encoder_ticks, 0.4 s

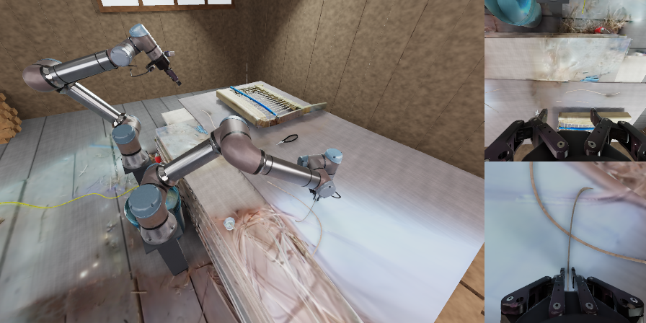R joints 64 -32 58 -116 -90 -52, 784 -520 62, 0 0 -100, -44 90 0, 15. L joints 72 -125 113 -103 -81 -14, 380 344 522, 47 2 -88, 0 100 2, 88. Camera 60 -872 919, 41 64 -65, 84 -54 0
2773,1686,2712,728,1020,1459,15,2872,621,3330,872,1127,1885,88

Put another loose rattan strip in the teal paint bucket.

2773,1691,2714,722,1020,1460,15,2872,621,3330,872,1127,1885,88
